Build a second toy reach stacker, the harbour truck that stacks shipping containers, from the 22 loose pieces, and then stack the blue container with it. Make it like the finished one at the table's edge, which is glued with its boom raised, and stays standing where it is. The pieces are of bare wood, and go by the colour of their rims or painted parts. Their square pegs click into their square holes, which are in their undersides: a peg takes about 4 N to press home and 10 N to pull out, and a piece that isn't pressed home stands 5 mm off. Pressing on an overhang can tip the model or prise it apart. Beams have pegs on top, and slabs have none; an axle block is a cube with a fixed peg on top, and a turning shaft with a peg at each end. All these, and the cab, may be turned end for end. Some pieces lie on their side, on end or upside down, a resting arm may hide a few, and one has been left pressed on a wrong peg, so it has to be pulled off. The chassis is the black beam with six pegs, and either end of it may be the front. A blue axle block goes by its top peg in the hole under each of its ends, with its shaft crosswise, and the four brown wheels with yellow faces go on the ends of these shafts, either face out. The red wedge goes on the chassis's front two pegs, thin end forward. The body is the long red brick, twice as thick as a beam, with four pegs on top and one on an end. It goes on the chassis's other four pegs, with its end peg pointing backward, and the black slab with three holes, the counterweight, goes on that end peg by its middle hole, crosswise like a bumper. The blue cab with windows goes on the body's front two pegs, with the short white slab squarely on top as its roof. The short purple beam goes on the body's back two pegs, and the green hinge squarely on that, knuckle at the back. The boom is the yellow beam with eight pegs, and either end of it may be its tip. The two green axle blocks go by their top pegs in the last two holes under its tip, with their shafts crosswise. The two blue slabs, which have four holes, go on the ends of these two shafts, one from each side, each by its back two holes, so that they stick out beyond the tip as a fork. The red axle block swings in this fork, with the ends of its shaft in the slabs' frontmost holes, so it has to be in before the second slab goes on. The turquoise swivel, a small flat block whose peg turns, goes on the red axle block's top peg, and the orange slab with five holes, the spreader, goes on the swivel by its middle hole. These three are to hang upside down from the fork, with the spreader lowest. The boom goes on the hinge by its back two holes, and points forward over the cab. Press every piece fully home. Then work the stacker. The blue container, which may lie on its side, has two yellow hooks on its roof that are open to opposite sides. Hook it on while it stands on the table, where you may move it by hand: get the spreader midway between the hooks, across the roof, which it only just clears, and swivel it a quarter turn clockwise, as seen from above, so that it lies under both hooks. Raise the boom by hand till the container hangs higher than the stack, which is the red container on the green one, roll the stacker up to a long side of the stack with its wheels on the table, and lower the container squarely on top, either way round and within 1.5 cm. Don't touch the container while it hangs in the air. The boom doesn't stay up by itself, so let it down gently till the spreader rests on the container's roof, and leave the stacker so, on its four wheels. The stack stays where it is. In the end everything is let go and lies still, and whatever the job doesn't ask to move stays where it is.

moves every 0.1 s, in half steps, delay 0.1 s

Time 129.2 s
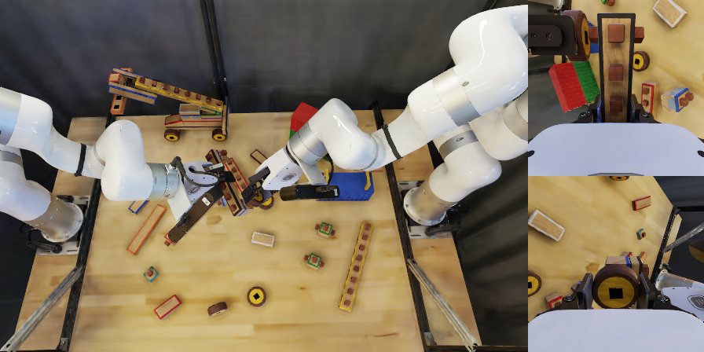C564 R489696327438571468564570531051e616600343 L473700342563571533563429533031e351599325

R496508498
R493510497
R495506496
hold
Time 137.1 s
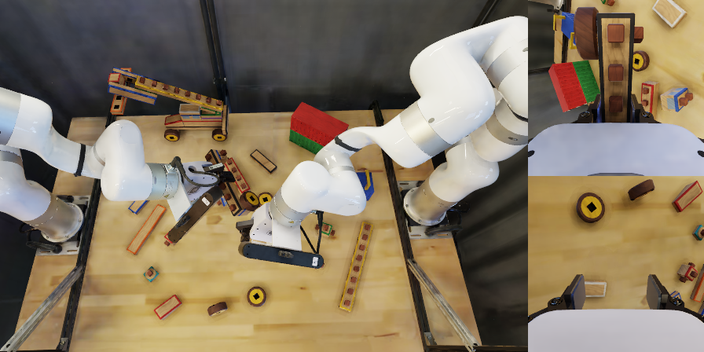C564 R493712303464592483593535494069e601601338 L473700342563571533563429533031e351599325

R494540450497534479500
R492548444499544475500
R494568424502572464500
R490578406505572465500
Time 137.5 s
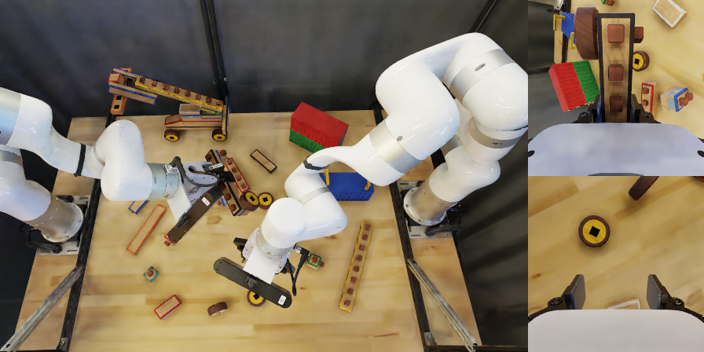C564 R493724289482598493587512451069e586607334 L473700342563571533563429533031e351599325

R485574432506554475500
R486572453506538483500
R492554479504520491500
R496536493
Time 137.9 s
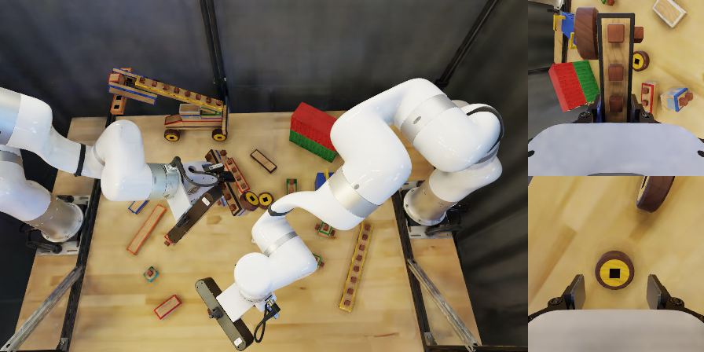C564 R492738276499600500563501423069e571618324 L473700342563571533563429533031e351599325

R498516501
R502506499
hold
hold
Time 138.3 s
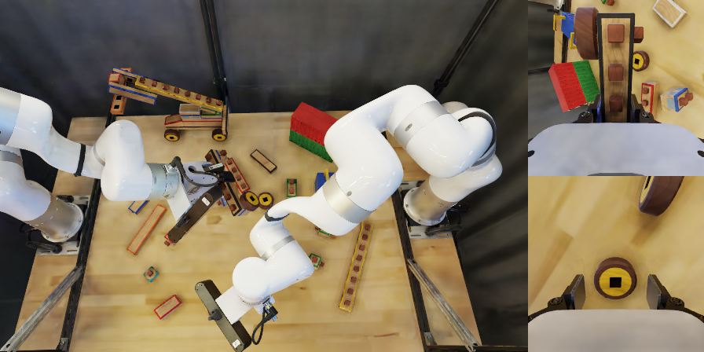C564 R492741276499600501563501422069e568620323 L473700342563571533563429533031e351599325

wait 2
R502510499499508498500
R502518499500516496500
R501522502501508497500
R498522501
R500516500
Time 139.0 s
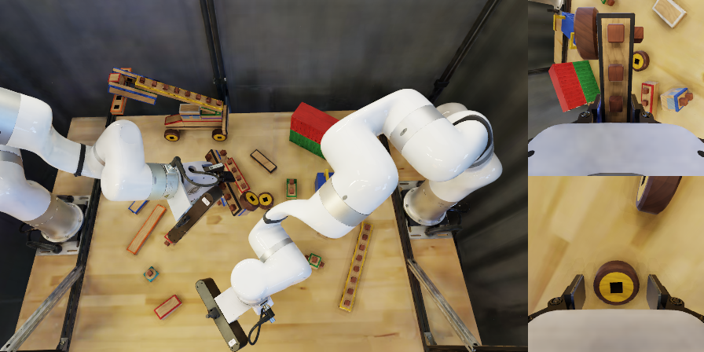C564 R492744275500600500558500418069e567622322 L473700342563571533563429533031e351599325

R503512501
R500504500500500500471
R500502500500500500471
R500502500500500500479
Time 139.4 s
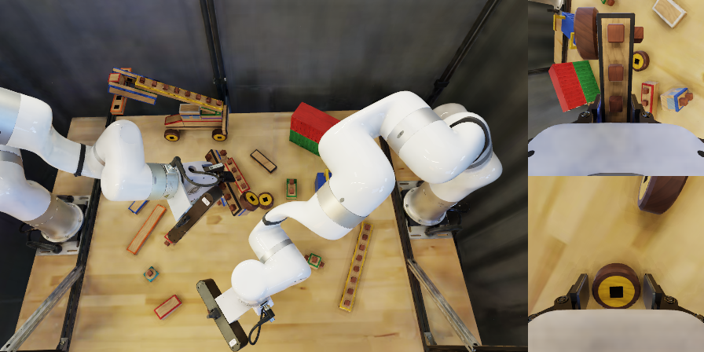C564 R492746275501600500558500418061e566623322 L473700342563571533563429533031e351599325

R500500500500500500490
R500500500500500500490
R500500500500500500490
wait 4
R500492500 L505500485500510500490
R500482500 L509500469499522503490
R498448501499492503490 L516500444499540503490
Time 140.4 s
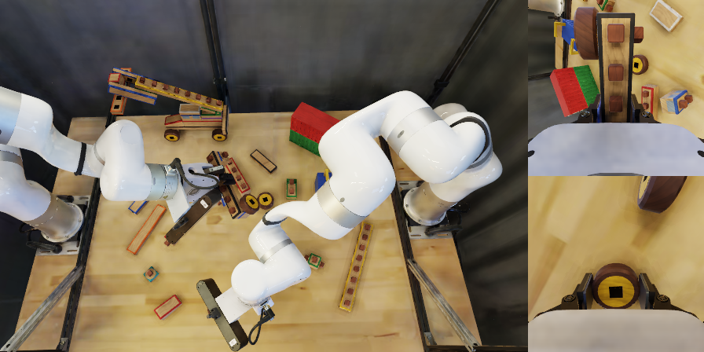C564 R492746276501600501558500418051e566623322 L474700340564571531564429530031e352599325

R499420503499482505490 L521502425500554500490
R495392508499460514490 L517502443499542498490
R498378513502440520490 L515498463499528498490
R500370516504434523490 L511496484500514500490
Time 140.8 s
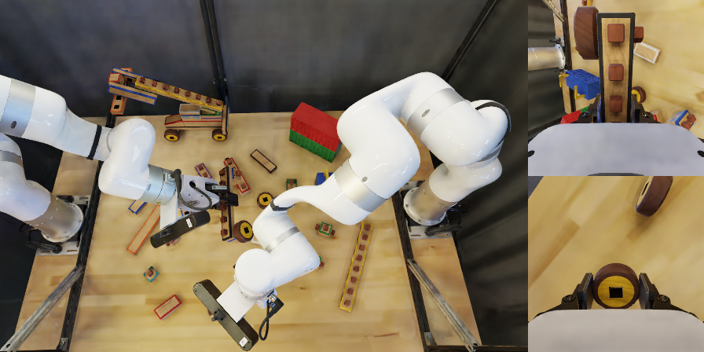C564 R491728278494600501576505435051e575614326 L477700326570571507571430506031e357599328

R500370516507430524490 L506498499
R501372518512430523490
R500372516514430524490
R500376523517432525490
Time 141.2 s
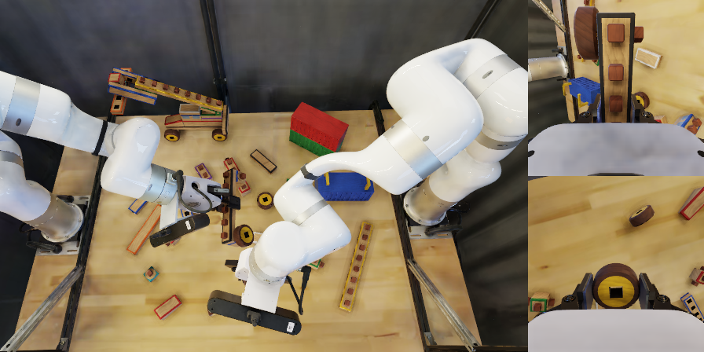C564 R491702282477597500596522485051e592604333 L478700325570571504571430503031e358599329

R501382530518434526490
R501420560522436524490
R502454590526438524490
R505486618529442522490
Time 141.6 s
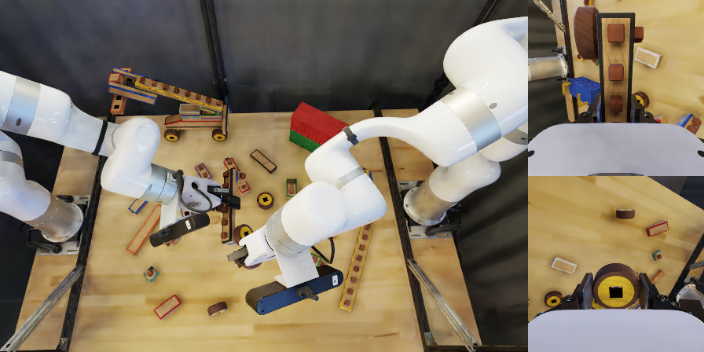C564 R490682291459591498583538541051e610600337 L478700325570571504571430503031e358599329

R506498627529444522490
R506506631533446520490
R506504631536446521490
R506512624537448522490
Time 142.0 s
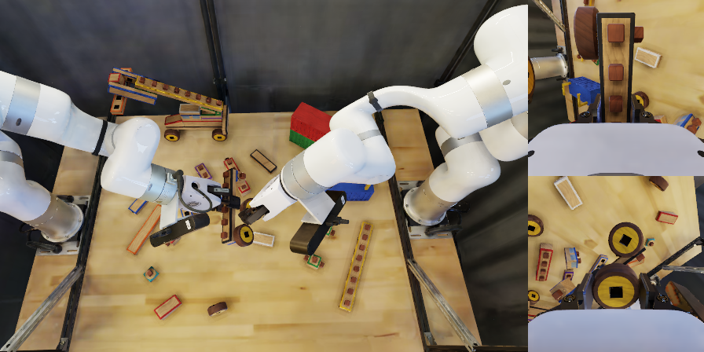C564 R490680317444583498545532583051e622600342 L478700325570571504571430503031e358599329

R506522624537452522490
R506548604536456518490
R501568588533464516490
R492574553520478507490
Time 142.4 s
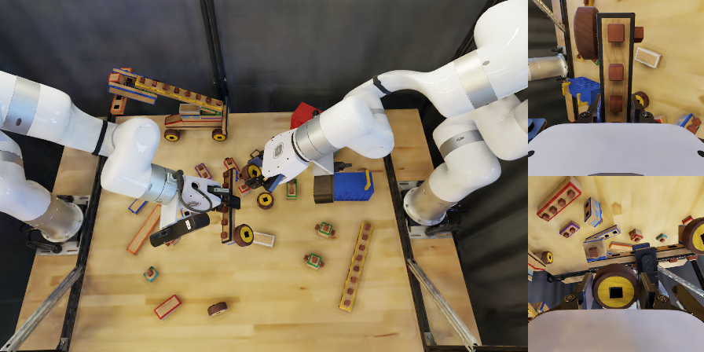C564 R489684339431572496504509600051e625601347 L478700325570571504571430503031e358599329

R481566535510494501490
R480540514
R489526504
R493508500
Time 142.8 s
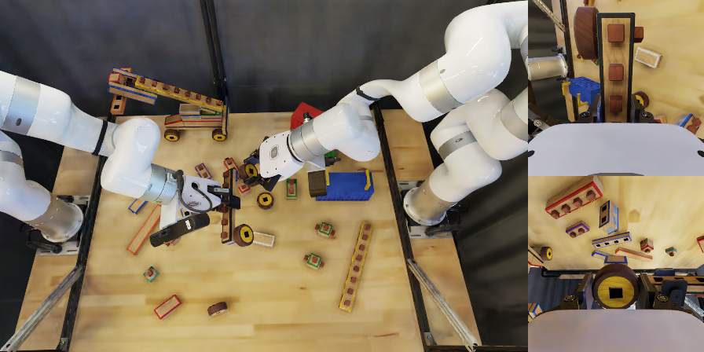C564 R486695344429571497497501600051e614600346 L478700325570571504571430503031e358599329

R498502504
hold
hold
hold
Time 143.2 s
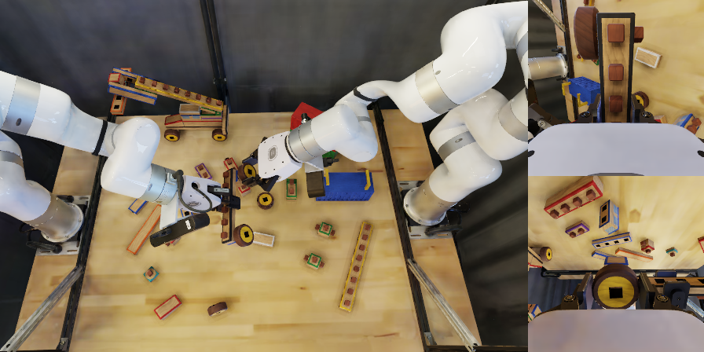C564 R485695344429571497497501600051e612600346 L478700325570571504571430503031e358599329

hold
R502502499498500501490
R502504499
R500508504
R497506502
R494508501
